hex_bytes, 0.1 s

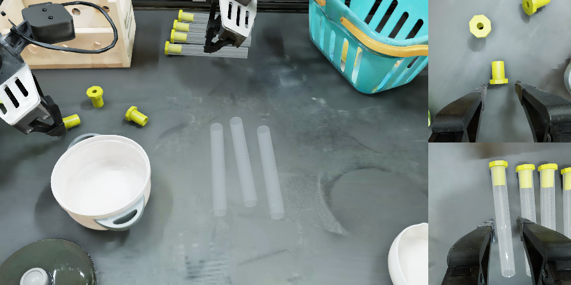R 0 395 541, -48 86 17, 10 -13 99, 24. L -223 398 351, 30 93 22, 62 -2 -78, 34. Camera 426, 2 78 62, 100 -2 0

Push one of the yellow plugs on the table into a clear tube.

7EA7AC7B88027D08B9A418018028138147E88077F6
